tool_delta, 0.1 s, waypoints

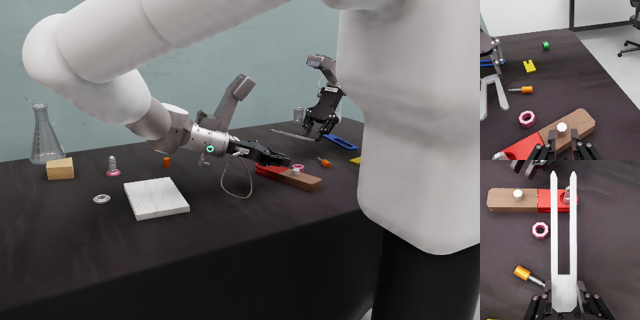R 186 304 1040, -45 77 -45, -71 -1 71, 33. L 96 307 857, 90 35 26, 27 0 -96, 21. Camera 366, 0 34 94, 100 0 0

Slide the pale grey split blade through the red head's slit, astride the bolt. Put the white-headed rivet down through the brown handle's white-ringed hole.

R500500500501501500467 L504498499500500502499
